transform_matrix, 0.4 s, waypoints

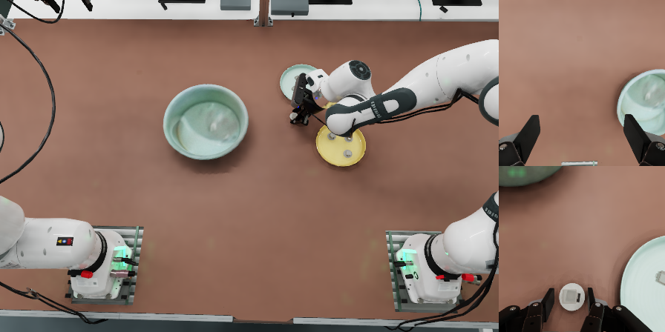R 509 -125 17, 9 40 -91, 97 -23 -1, 47. L 612 523 417, 3 -5 -100, 1 -100 5, 89. Camera -55 37 1038, 33 1 -94, 1 -100 -1
right matrix: 0.211 0.974 0.086 0.509 0.887 -0.228 0.401 -0.125 0.410 -0.008 -0.912 0.017; gripper: 0.047
left matrix: 1.000 0.007 0.027 0.612 0.008 -0.999 -0.048 0.523 0.027 0.048 -0.998 0.417; gripper: 0.089

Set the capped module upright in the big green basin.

right matrix: 0.210 0.974 0.086 0.511 0.888 -0.227 0.401 -0.124 0.410 -0.008 -0.912 0.018; gripper: 0.045
